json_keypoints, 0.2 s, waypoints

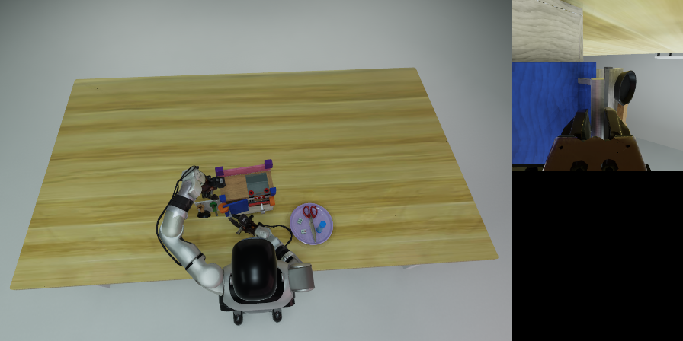R 288 96 109, 54 82 -18, -84 55 0, 11. L 333 141 274, 4 -36 -93, 99 12 0, 38. Camera -110 -7 1299, 46 -1 -89, -4 -100 -1
{"right": {"points": [223.1, -2.8, 130.6, 301.1, 87.3, 109.4, 274.8, 104.6, 109.4]}, "left": {"points": [327.8, 183.4, 386.1, 361.3, 144.1, 274.0, 304.1, 137.0, 274.2]}}

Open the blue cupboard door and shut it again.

{"right": {"points": [202.2, -21.8, 130.9, 276.5, 70.6, 109.4, 257.9, 82.8, 109.4]}, "left": {"points": [327.2, 183.7, 386.6, 361.3, 144.1, 274.7, 303.0, 136.8, 274.9]}}
